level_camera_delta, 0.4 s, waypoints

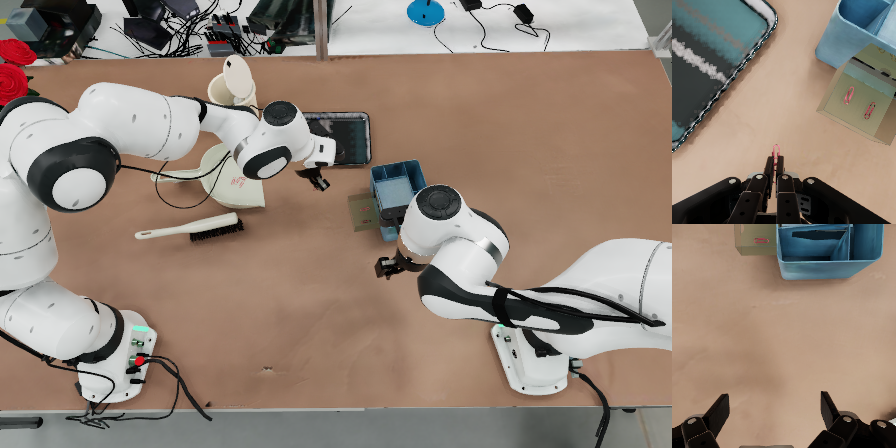R 162 955 308, 1 100 0, 98 -1 20, 88. L -52 1051 597, 18 98 6, 62 -6 -79, 7. Camera 1141, 0 91 41, 100 0 0

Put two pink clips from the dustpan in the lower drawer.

R500500500500500500501 L585510472509533492493
